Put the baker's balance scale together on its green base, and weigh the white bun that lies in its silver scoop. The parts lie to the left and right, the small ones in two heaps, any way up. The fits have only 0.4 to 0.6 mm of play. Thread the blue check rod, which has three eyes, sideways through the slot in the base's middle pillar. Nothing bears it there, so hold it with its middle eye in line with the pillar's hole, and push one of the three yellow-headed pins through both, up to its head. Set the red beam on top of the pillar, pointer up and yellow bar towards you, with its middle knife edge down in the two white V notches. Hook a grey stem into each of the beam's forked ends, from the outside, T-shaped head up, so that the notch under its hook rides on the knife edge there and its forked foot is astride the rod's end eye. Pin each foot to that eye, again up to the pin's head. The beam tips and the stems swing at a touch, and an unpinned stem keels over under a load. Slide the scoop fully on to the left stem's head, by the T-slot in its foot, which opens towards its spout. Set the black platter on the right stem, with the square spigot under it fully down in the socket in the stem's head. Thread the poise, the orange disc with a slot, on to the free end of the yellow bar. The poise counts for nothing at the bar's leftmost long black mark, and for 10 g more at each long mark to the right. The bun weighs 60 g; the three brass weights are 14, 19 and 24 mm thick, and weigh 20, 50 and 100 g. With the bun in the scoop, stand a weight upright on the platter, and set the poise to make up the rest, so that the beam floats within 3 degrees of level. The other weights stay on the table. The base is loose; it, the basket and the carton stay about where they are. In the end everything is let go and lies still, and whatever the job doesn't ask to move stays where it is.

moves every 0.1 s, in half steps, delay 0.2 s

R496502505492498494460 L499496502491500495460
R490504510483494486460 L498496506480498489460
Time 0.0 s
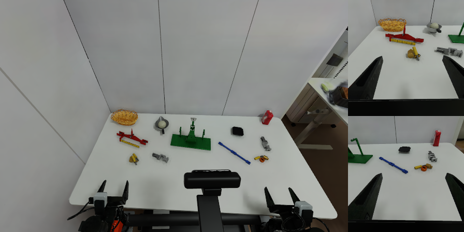C545 R604660306503500600600503497083 L439660316503500600600499497083

R484508523468486476460 L500488516461498481460
R482514532456482469473 L498486524448494475472
R476524551444466467486 L503486547431488474485
R483530564439460470500 L509490564419484475495
R479536576443440484500 L507504589413470480500
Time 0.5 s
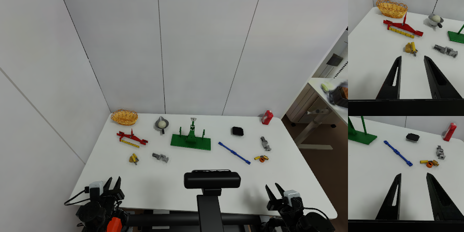C545 R601662312494527596598482511031 L440656320503529596598483502030

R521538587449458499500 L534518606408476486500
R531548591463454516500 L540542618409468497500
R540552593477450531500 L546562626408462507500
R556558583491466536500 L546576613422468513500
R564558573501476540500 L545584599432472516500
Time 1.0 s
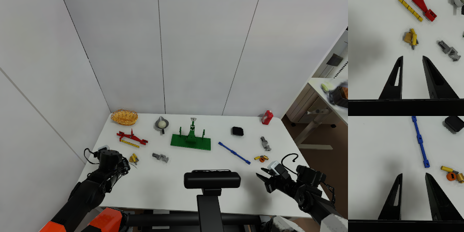C545 R600670332449552569576489564031 L444658340489578562590482539029

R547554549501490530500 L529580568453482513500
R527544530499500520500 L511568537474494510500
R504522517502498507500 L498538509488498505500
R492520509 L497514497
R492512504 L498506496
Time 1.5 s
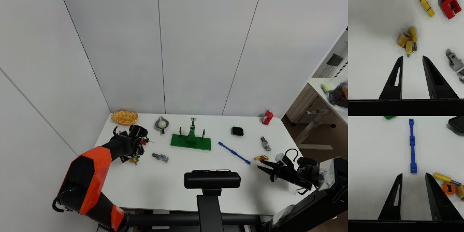C545 R608679342436540565572501570031 L448670351479590539587498550029

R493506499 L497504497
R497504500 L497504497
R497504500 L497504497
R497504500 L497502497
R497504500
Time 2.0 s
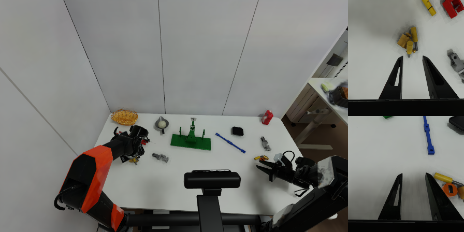C545 R607680343435539565571501570031 L448671351479590539587499550029

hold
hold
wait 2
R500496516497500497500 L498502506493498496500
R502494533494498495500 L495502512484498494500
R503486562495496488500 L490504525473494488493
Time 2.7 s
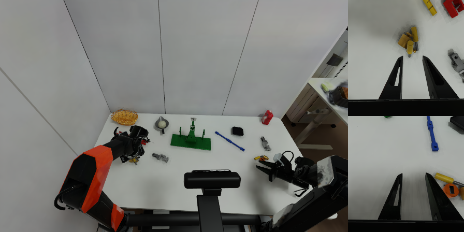C545 R607681343435541564572504570031 L448671350479591536586500551029

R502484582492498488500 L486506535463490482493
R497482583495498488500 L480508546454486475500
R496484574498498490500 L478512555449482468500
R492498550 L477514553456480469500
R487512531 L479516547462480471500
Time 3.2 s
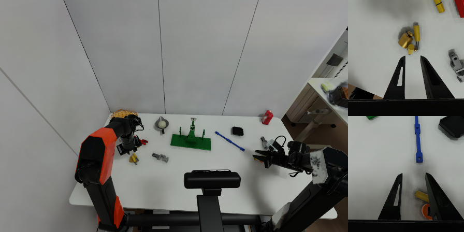C545 R607678361439551561571502570031 L445672358499600499582502558023

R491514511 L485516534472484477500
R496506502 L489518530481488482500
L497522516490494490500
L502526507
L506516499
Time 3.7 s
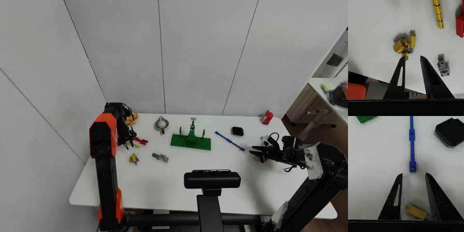C545 R606680363439551560571501570031 L442675365515597482576500565023

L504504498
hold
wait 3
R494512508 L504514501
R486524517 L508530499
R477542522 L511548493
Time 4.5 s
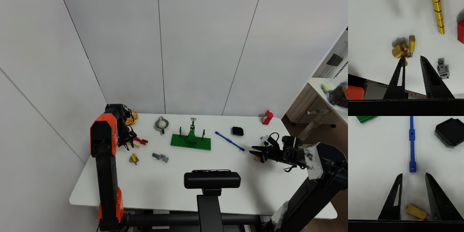C545 R606680364440551561571501570031 L442677365516597483575500566023

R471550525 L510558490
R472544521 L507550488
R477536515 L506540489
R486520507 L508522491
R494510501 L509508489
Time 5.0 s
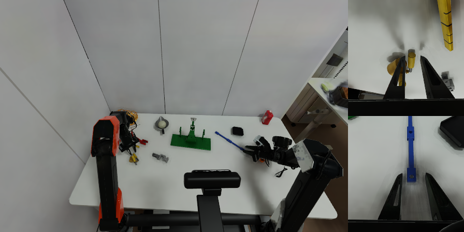C545 R600689370439551561571501570031 L444689363516597482575500566023

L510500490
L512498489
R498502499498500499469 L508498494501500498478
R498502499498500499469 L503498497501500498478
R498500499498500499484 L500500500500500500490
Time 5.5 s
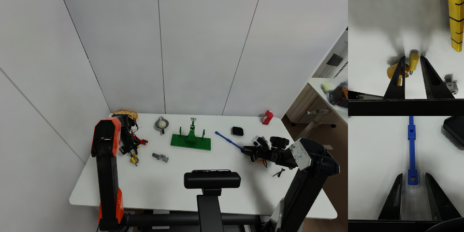C545 R600690371439551561571500570015 L446690361516597482575500566012

R498500499497500500487 L500500500500500500490
R498500499497500500487 L500500500500500500490
R498500499500500500487
hold
hold
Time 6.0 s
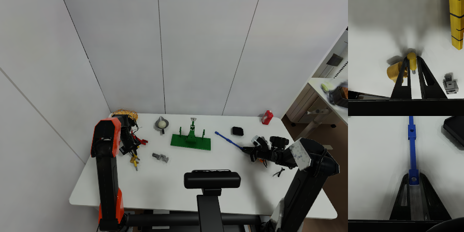C545 R600690371439551561571501570014 L446690361516597482575499566012

hold
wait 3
R503484500 L497486500
R504466501 L494470501
R516454503508496496490 L503462503504508498490
R528450507518492491490 L515460504509516495490
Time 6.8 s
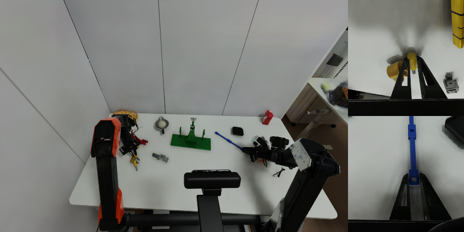C545 R600689369439553559571504570014 L446688361516597481575500566012

R538456508532484483490 L529470503516532490490
R542460509546476476490 L539478503524546486490
R531458510558470467490 L549480504531560484490
R520456511569466461490 L556480502535570482490
R498454512574464457490 L561480501538574482490
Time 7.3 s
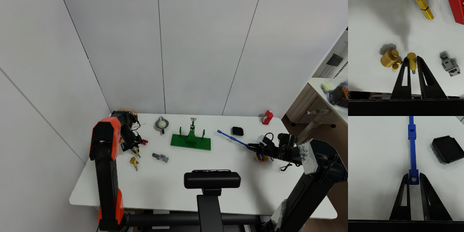C545 R606680370437546562554468578014 L453681362521597491592484536012

R484456510573466459490 L560480500540574483490
R464454509574466457490 L560482500540574486490
R448454509575466456490 L560482503541574488490
R428456508574468457490 L561484501543572489490
R416458508573470459490 L560486503545572490490
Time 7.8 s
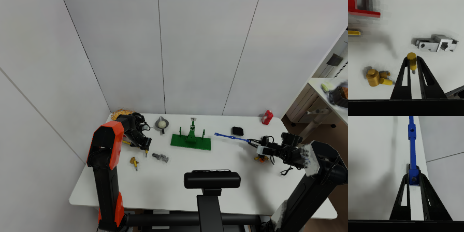C545 R601670373432529567507412546014 L467677363534594506588471462012

R412470506555478471490 L561488501545572490490
R415480505537484481490 L561490501546572491490
R435494503519492490490 L561492501548570493490
R453502503507496498490 L561494501548568493490
R477502502 L561498501550568492490
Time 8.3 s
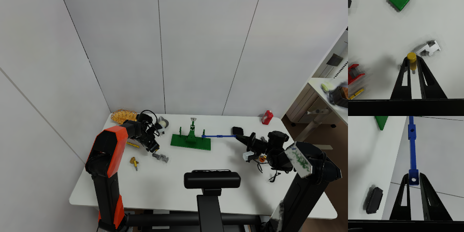C545 R582663375427519565480402505014 L482674365549586517542495409012

R493500502 L561500501552566494490
L562502500552564496490
L562502500553564495490
L562504500556564495490
L561508498556562495490
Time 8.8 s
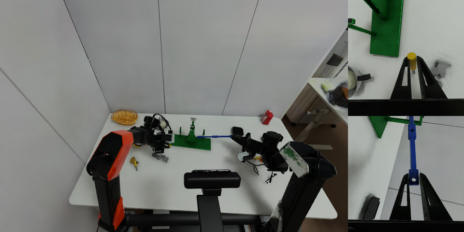C545 R579664375426518565480402505014 L498673366565573522484542411012

L562510497556560495490
L561512498558558496490
L561514498559556494490
L562514497560556493490
L555514496555550493490
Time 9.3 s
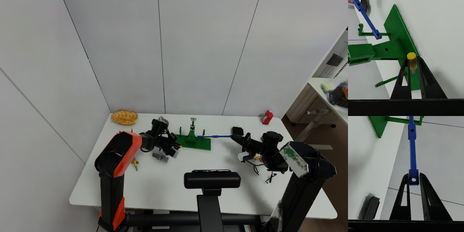C545 R579663375426518565480402505014 L515673367581556518450582473012

L549514497549542494490
L540512502539532493490
L533510504531524494490
L519508515515512497490
L508504528
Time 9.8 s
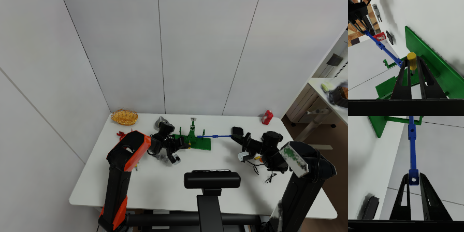C545 R579663375426518565480402505014 L524675366588546512452586519012

L503502521
L498502512
L497502503
hold
hold
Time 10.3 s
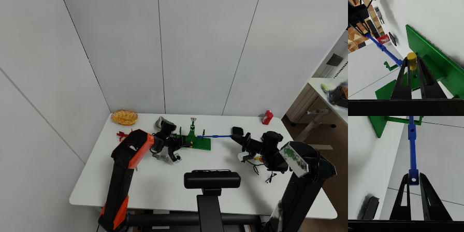C545 R579663375426518565480402505014 L525675369588545510453586522012

R499500502
R495498503501500498490
R495498503
R495498503
R492500504
R487504503
R483506502
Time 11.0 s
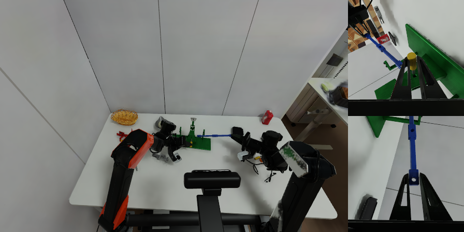C545 R578663376426518565480402504014 L525675369588545511453586522012

R483506502
R483506502
R486506501
R484506500
R484506500
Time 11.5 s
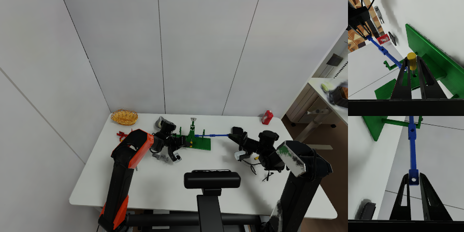C545 R574663377426518565480402503014 L525675369588545511453586522012

R487506500
R486506501
R486504501
R487504503
R487504503
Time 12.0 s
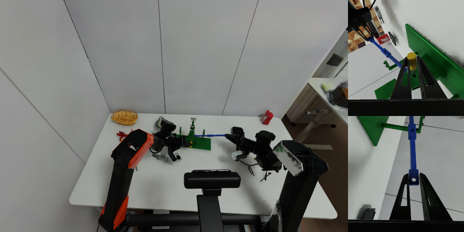C545 R571664377426518565480402504014 L525675369588545511453586522012

R485504503
R486502501
R486502501
R486504501
R487504503
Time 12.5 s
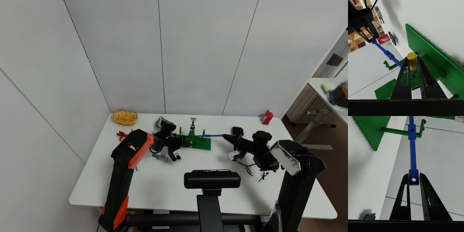C545 R568665378426518565480402504014 L525675369588545511453586522012

R487504503
R485504503
R486502501
R486502501
R485502503
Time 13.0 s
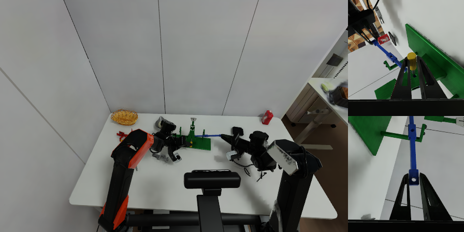C545 R565666378426518565479402504014 L525675369588545511453586522011

R487504503
R487504503
R485504503
R486502501
R486502501
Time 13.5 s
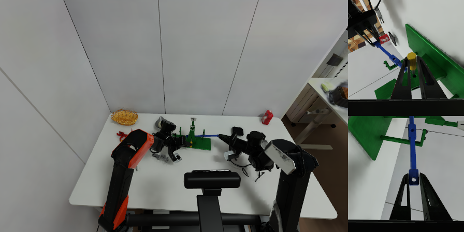C545 R562666379426518565480402504014 L525675369588545511453586522011

R486502501
R486504501
R487504503
R486504504
R487502503
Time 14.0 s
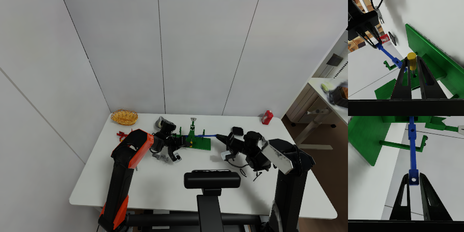C545 R560667379426518565479402504014 L525675369588545511453586522011

R486502501
R485502503
R486502501
R486504501
R486504501
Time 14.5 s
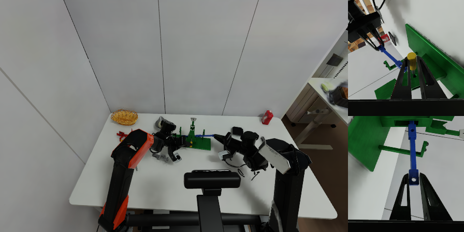C545 R556668380426518565479402504014 L525675369588545511453586522011

R487502503
R487502503
R485502503
R486504501
R487504503
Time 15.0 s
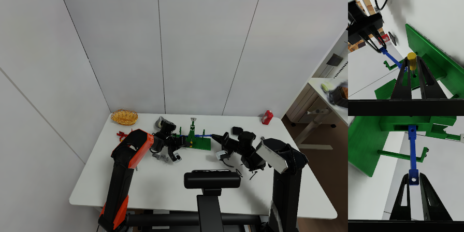C545 R553668380426518565480402504014 L525675369588545511453586522011

R486504504
R487504503
R487502503
R486502501
R486502501
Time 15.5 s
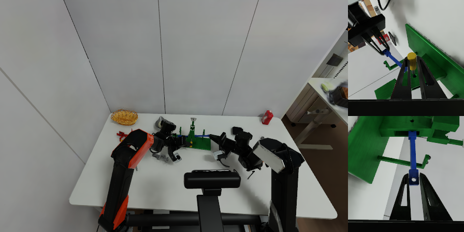C545 R551669381426518565479402504014 L525675369588545511453586522011

R487502503
R486502504
R487504503
R493502502
hold
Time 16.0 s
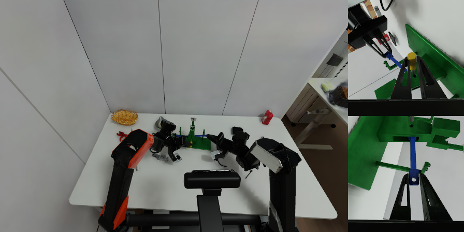C545 R547670381426518565480402504014 L525675369588545511453586522011

hold
hold
hold
R500502500
R501504498
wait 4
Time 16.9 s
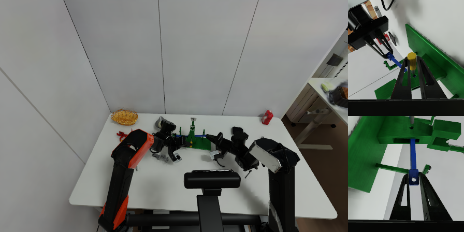C545 R547670381426518565480402504014 L525675369588545511453586522011

L499500504
L496500507
L495498509
L494498508
L498498509
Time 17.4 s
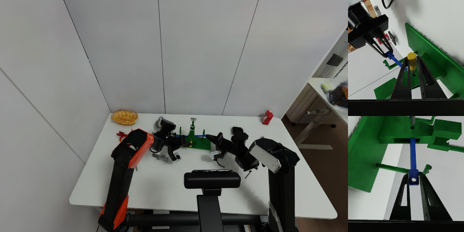C545 R547670381426518565480402504014 L525675370588546511453586522011

L500500510
L502500510
L501502511
L501502511
L501502514
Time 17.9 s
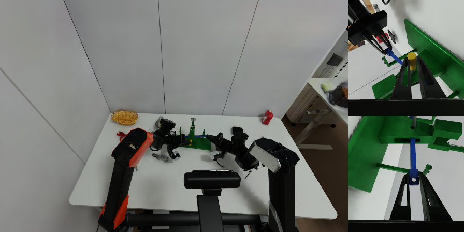C545 R547670381426518565480402504014 L525675372589545510454586522011

L507500514499498502490
L508498512496494502490
L506498508
L503498503
hold
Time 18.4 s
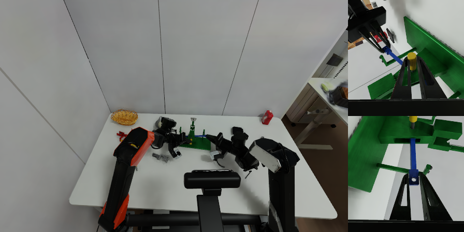C545 R547670381426518565480402504014 L526675375588546511453586519011

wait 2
L503498505
L501498511
L500500513
L501500514
L503500515
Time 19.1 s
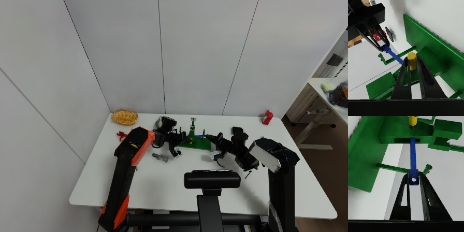C545 R547670381426518565480402504014 L526675376588547511452586518011

L501500511
L499502504
hold
hold
hold
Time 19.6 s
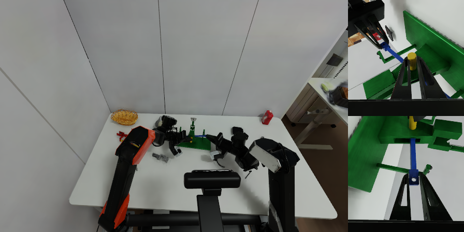C545 R547670381426518565480402504014 L526675377588547510452586518011

R500500500500500500514 L500500503501500498522
R500500500500500500511 L500500503501500498522
R500500500500500500508 L499500502500500500516
hold
hold
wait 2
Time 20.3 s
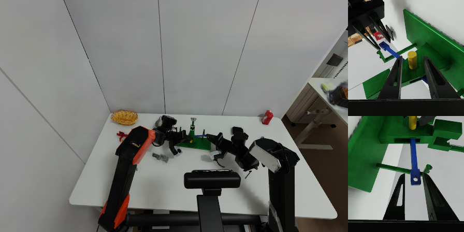C545 R547670381426518565480402504023 L526675378588546511453586519032

R498502499
R497504500
R502510501 L488494498
R506512502 L475486495
R504514501 L452482499489486501495
R503512500 L433482502477472502495
R503510500 L414484507463456501500
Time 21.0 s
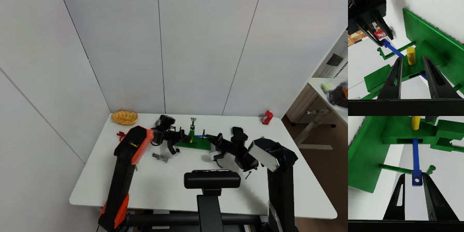C545 R547672381426518565480402504023 L522673378588547512452586515030

R503510500 L403486511452442499500
R503506500 L396488510450436495500
R502506501 L394486509451436493500
L394488509452434492500
L394486509455432489500
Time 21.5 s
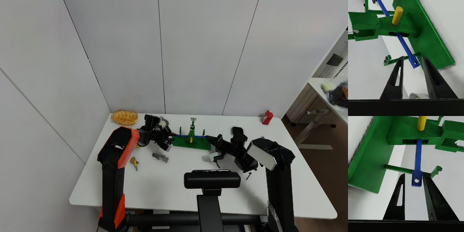C545 R547674381426518565480402504023 L496671382576555534465579449027

R512494492 L396488507455432486500
R521490484 L396488507456432484500
R530484476496500505500 L397488508458430481500
R536476472492502509500 L397486508463430479500
R531476481478504521500 L397488508464430478500
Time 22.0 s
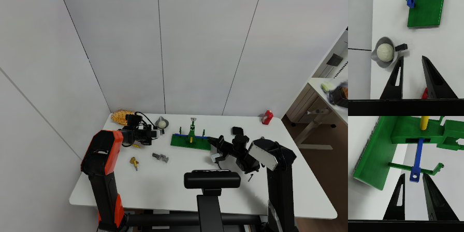C545 R550674378426519564480402506023 L473669384560563550514553416027

R522476489466504532500 L397488508465428476500
R517476496451504540500 L399488510468428476500
R517476498442504545500 L400486511471428476500
R518468500441504547500 L411490510477436478500
R517468498439504548500 L424492510481444479500
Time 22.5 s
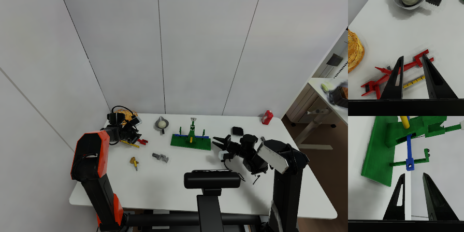C545 R555669375422519559511410543023 L447668386538571560573516434027

R517468498438504547500 L445498507484458484500
R517470498436504546500 L458502507490470490500
R516470500440504541500 L484514507494486495500
R514472499443504538500 L501524508
R511476499455502530500 L508518506
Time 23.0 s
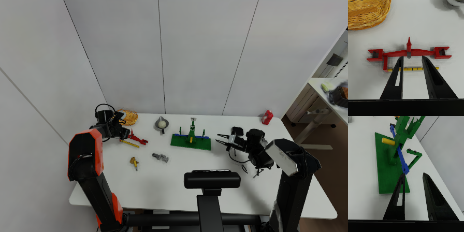C545 R559663374415517550543469584023 L434668388526573562592500461027

R511478499464502522500 L506510502
R508482499474502515500 L506506499
R506484499484502510500 L506504499
R503490500492500506500 L506504499
R502494501 L506504499
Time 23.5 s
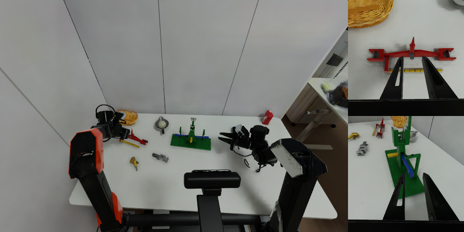C545 R561660373413516547547500588023 L435669389526574562592500461027

R502494501 L503502500
R502496501
R502496501
R502496501
hold
hold
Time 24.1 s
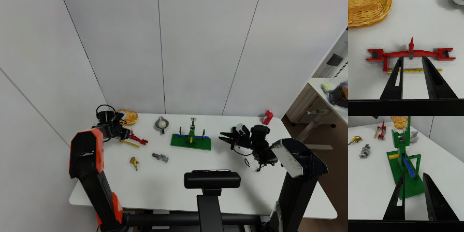C545 R561660373413516546547501588023 L435669389527574562592500461027

hold
L502510504
L504520508
L507534511
L509544515
L510548516
L510548516
